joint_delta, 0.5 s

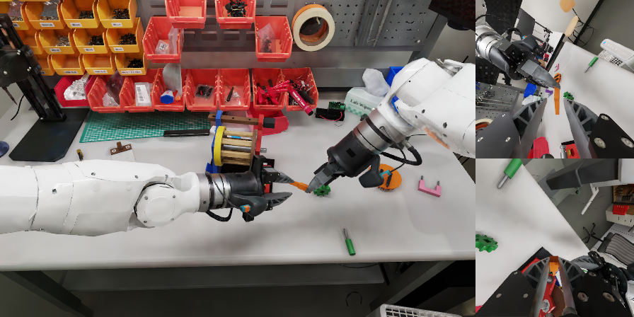R joints 39 -73 -71 -59 -75 -39 -78, 489 -86 149, -17 54 -83, -72 51 48, 13. L joints -41 -48 63 -112 -30 -22 15, 474 -35 157, 38 -87 -33, -49 11 -86, 27. Camera 85 38 672, 67 7 -74, 10 -99 0

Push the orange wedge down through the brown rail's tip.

R499498500499500500500487 L541471483523504508528501
